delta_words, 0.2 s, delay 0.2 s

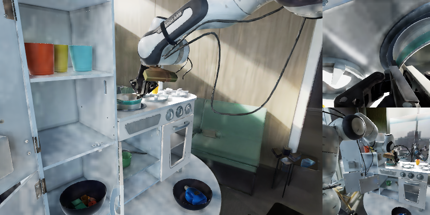R -87 193 843, -28 91 31, -85 -9 -51, 6. Camera 672, 1 27 96, 100 -4 0

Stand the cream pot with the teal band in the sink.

R right 2 down 8 near 2 tipaway 0 close 6
